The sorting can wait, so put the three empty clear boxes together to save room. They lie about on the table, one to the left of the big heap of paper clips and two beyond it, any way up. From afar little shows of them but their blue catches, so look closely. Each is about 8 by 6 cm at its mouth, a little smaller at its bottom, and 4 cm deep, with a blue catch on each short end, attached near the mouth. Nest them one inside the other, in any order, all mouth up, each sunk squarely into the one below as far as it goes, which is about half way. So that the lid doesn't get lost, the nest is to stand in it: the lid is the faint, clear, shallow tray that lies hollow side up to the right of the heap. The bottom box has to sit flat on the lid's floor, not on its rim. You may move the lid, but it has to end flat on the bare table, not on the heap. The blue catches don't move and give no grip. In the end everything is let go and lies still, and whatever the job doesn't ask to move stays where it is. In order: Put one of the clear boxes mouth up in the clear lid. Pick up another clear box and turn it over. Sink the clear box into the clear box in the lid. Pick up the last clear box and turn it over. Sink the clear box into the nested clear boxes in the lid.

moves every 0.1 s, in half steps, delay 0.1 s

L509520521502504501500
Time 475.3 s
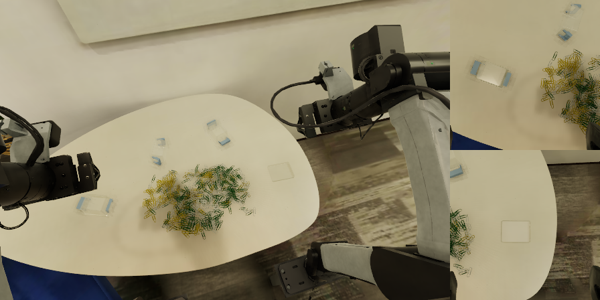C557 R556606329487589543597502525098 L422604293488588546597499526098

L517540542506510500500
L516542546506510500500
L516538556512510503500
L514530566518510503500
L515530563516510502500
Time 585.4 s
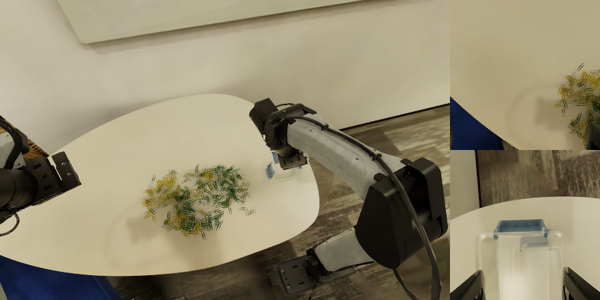C557 R552647333548582531518526405057 L413604288475589539584500554098

R485522500493492497500
R487520499493492497500
R487518495493492497500
R485516494494490498500
R487516495494490498500
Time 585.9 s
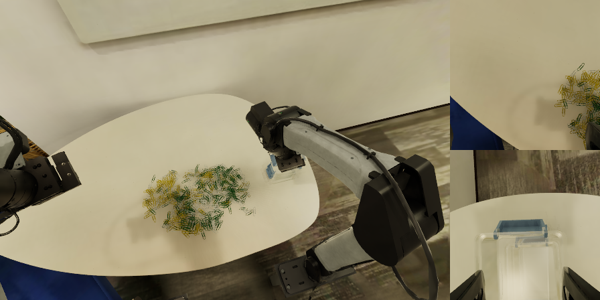C557 R551648332548582530520523405057 L413604288475589539584500554098

R486514492496490498500
R485508494497490501500
R484506496497492501500
R485502494499490502500
R484502491499490502500
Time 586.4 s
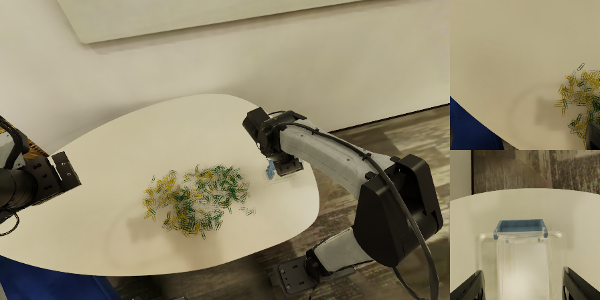C557 R550651330549582530524520405057 L413604288475589539584500554098

R484502491499490502500
R484502491497490501500
R484504491497490501500
R487508495496492500500
R490510498494496500500
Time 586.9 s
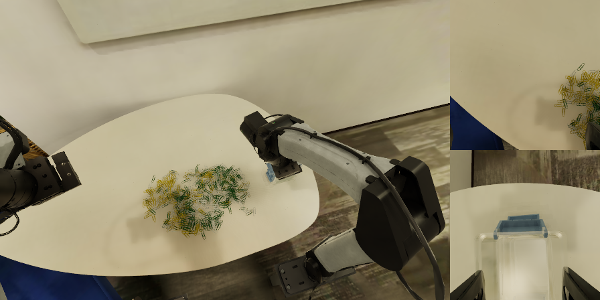C557 R548651328548582531527519406057 L413604288475589539584500554098

R492508503492498503500
R492508503487502505500
R492510503484504508500
R490510504482504512500
R492510503479504513500
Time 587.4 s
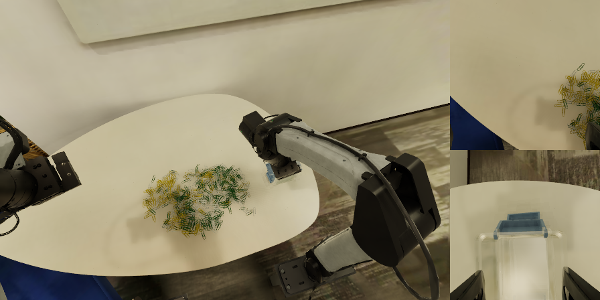C557 R548652328548583528526516405057 L413604288475589539584500554098

R491510505478502512500
R492512508476500512500
R492514508476498512500
R493514506478496512500
R491514505480496511500
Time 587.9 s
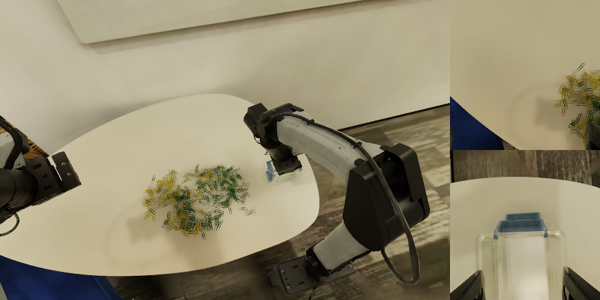C557 R549653330545588518522508403057 L413604288475589539584500554098

R490516502484496508500
R490518504488496508500
R490520502491496507500
R491520505493496506500
R491524505493496506500
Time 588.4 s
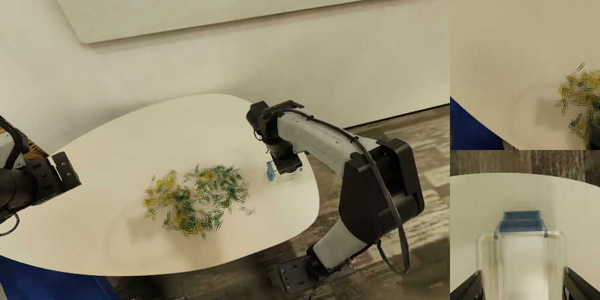C557 R549654330543589514523504403057 L413604288475589539584500554098

R491528505493498506500
R492528503493498506500
R492524503493498506500
R491518501493498506500
R491516501493498506500
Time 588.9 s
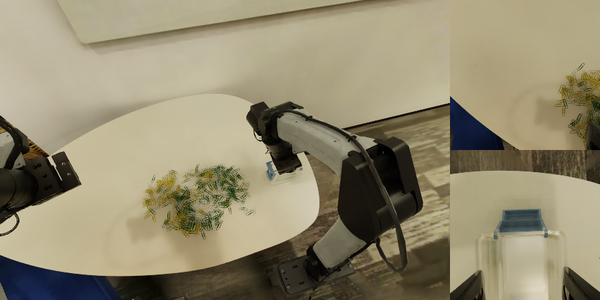C557 R549656331543589514523504403057 L413604288475589539584500554098

R491516501493498506500
R491516501493498506500
R491516501493498506500
R491516501493498506500
R491516501494498504500
R500500500500500500500
hold
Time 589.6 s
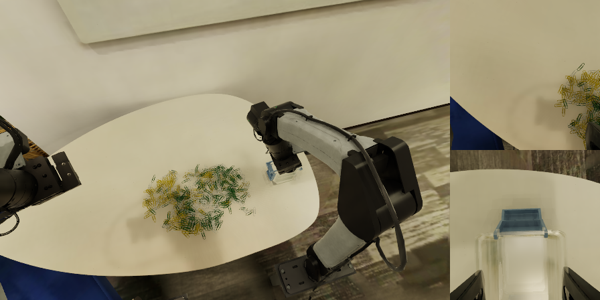C557 R549656331542590513524503403057 L413604288475589539584500554098

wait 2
R500510500497500501508
R502520501497500503500
R500528500
R500536500
R500536500
R501534498
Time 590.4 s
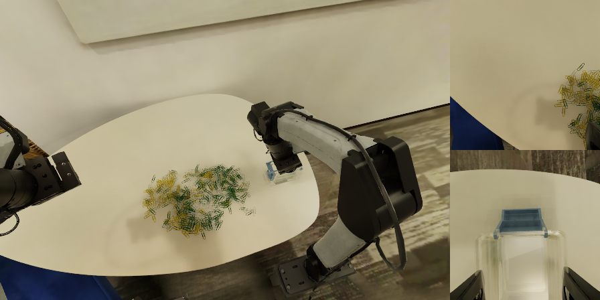C557 R549657331542590513524503403058 L413604288475589539584500554098

R501534498
R501534498
R499534497495500502500
R499534497495500502500
R501532498
R501532498495502502500
R499520497
R499506497497502501500
R499506497497502501526
R498508499497502501526
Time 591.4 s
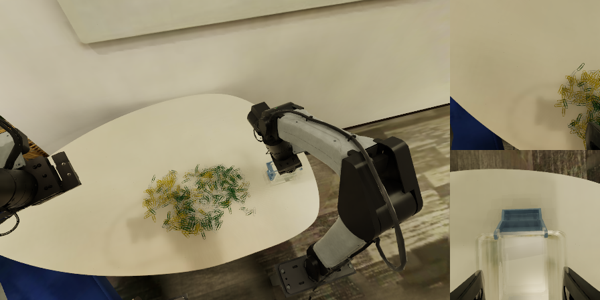C557 R549657331542590513524503403062 L413604288475589539584500554098

R500504500497502501516
hold
hold
hold
hold
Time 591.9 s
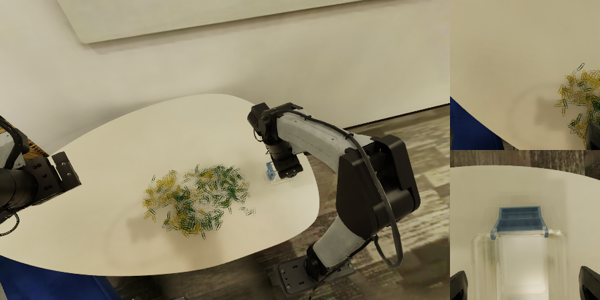C557 R549658331541590512524502403083 L413604288475589539584500554098

hold
R493474497504500502500
R487452495506500502500
R476418490510500502500
R471394486514500504500
R469390481516500504500
R478398476514502504500
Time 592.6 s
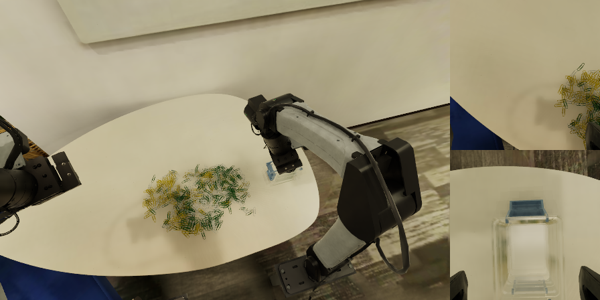C557 R546649331540591515525506403083 L413604288475589539584500554098

R493432475506504500500
R500462478
R504480484
R502484490
R500484494
